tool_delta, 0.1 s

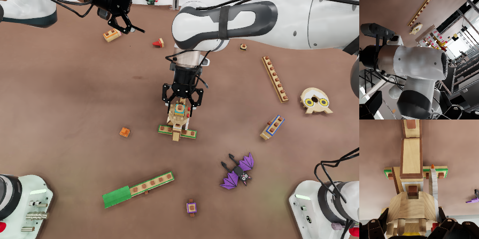R 23 663 287, -10 69 -72, 99 -1 -15, 77. L -74 427 498, 93 22 -29, 36 -62 70, 90. Camera 790, 3 93 37, 100 -3 0

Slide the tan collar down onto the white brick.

R505500507501502500460 L500500500500500500501
